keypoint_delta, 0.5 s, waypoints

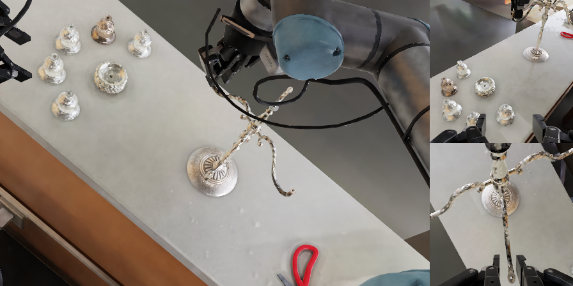R 261 660 486, 0 100 0, -90 0 -44, 24. L -51 686 460, 69 71 13, 19 0 -98, 63. Camera 847, 32 83 45, 93 -36 0

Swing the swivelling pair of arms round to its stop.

R518501508499499493502499509 L500500500499500505501500496
